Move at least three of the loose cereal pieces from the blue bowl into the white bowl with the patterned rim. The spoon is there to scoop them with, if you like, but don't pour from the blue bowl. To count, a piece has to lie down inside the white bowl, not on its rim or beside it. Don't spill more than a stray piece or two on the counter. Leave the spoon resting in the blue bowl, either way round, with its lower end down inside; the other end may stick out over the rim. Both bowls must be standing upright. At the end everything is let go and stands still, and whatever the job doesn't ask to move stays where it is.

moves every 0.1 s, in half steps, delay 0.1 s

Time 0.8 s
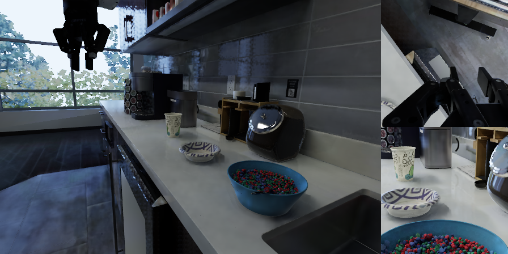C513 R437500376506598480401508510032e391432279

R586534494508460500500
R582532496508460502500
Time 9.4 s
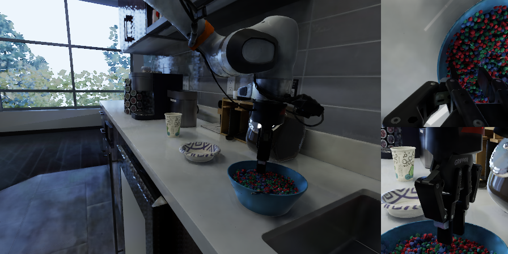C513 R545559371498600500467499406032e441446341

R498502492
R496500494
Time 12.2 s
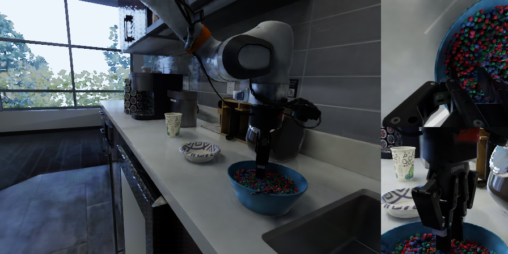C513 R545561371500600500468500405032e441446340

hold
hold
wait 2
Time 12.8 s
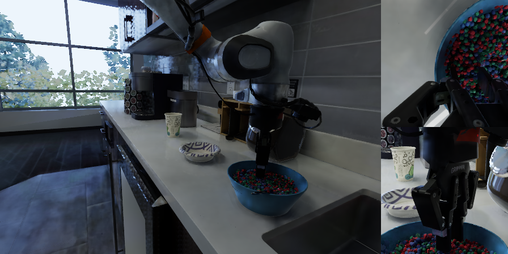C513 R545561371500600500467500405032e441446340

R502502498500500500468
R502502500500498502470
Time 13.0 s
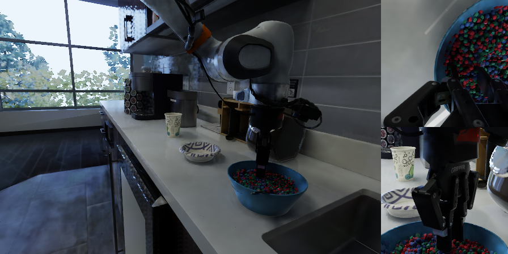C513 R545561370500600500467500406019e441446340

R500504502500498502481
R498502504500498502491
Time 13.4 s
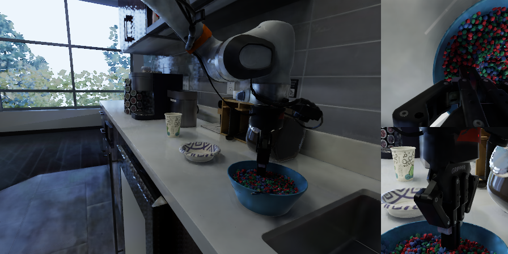C513 R545561370500600500467500406008e441446339

R500502504
hold
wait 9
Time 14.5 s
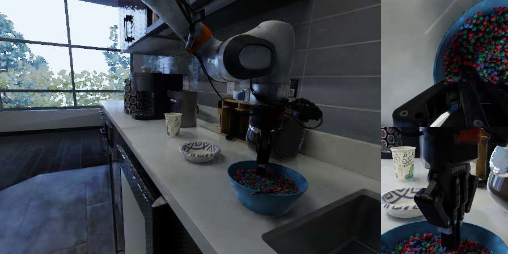C513 R545561370500600500467500405008e441446339

hold
hold
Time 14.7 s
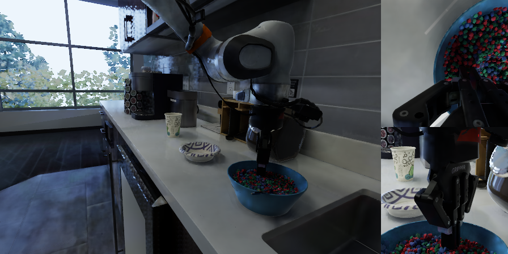C513 R545561370500600500468500405008e441446339

R500488502
R500476502
R498446502
R498418502
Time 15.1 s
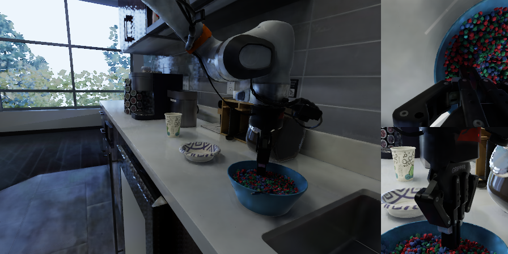C513 R545561371501600500468500405008e441445339

R481410521500506502492
R466414538498512504492
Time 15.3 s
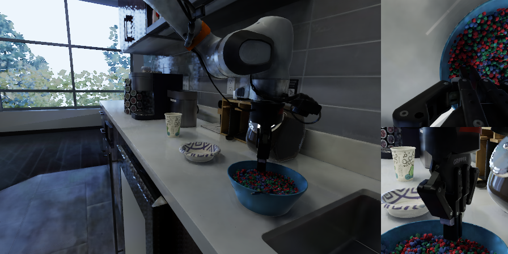C513 R545556373501600501469501405008e439444338

R454428548498516504492
R447456559496522504492
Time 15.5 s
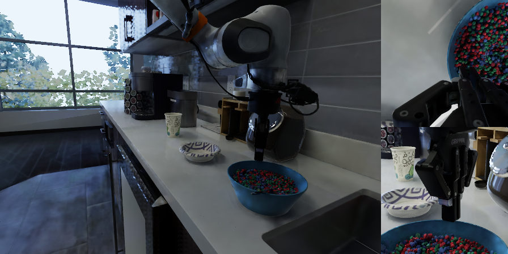C513 R543550378501600501467502406008e437443338

R445478561496526502492
R445492561496528502492
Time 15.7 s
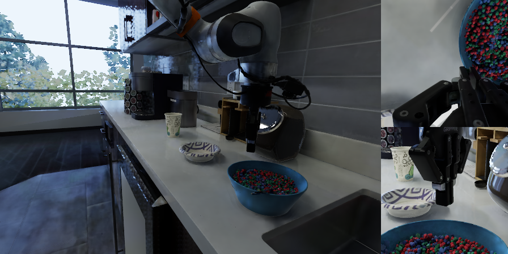C513 R540549383501600502464502407008e436442338

R460496536496522502492
R460502534496524502492
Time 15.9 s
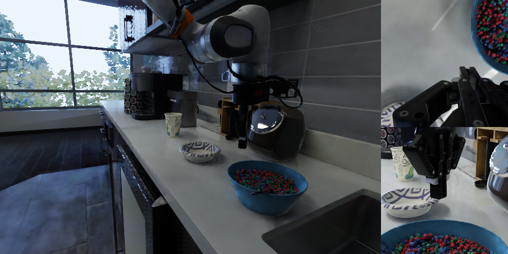C513 R535549390501600502458502409008e434442339

R460506538496526502492
R454510548496528502492
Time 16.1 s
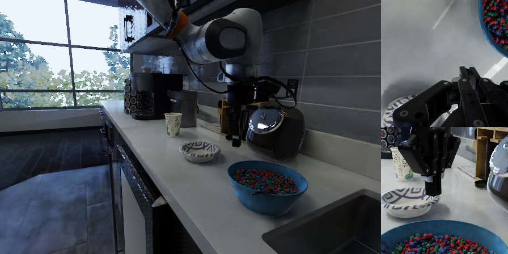C513 R533549393500600501455501411008e433442340

R466506538496522500492e494500504
R464510544496522500492e494502508
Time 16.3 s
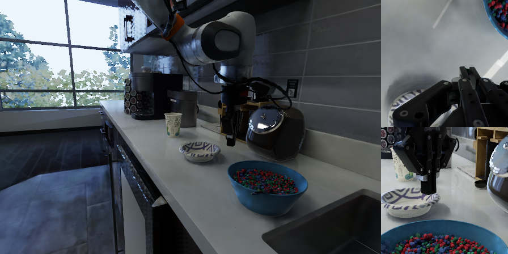C513 R529550397500600501450501413008e432442341

R464510548496526500492
R463512558498528500492
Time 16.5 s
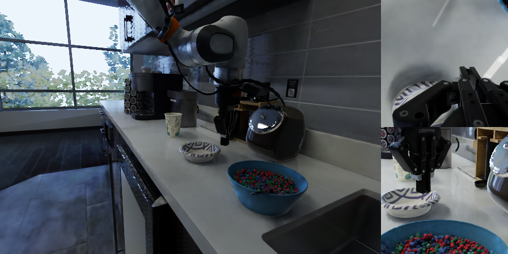C513 R524552402499600501445500416008e431442342

R476508541498522498492
R476508549498524496492
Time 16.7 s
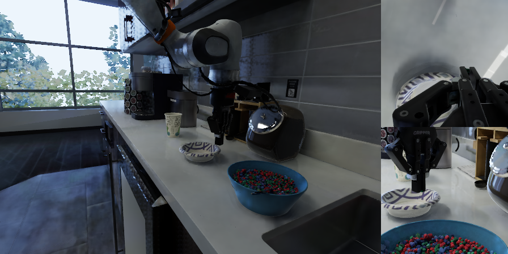C513 R521553407498600501441500419008e430442344

R477508557498526496492
R473508563498528498492
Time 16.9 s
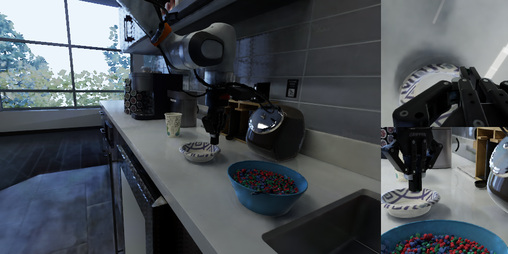C513 R518554410499600500437500422008e430443345

R480506553498522498492
R486506549498518498492
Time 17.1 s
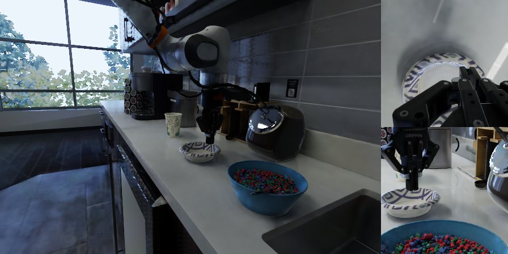C513 R515555414499600500434499425008e429443346

R490504543500514498492
R494502538500512498492
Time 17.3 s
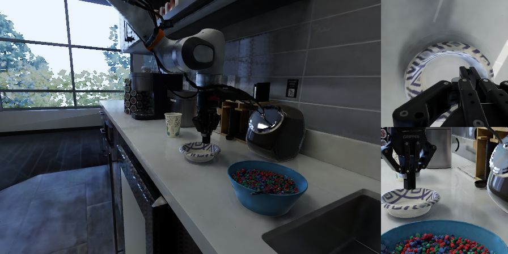C513 R512556418499600500432499427008e428444348

R496500536500510498492
R498500532500510498492
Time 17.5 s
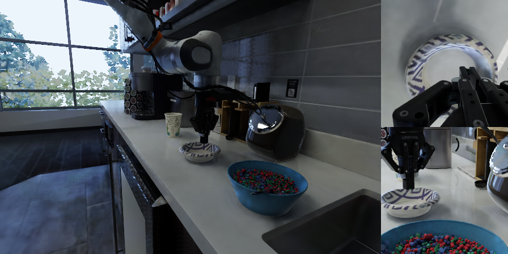C513 R511556420499600500431499427008e428445349

R499500528500510498492
R501498524500508500492
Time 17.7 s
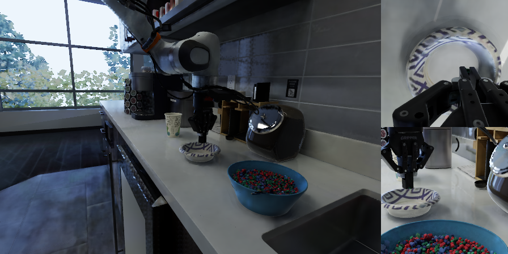C513 R510557423500600499431499428008e428445350

R503498522500508500492
R503498522500508500492
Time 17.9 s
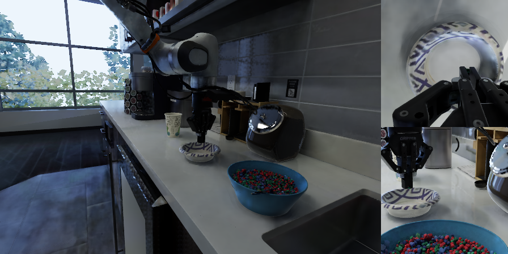C513 R509557424500600499431499428008e427446350

R501498520500508500492
R503496516500508500492
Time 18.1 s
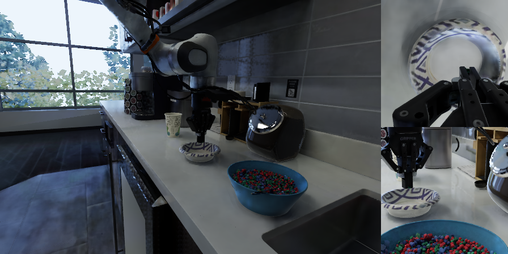C513 R509557425500600499430499428008e427446351

R505496512500508500492
R508494508500508500492
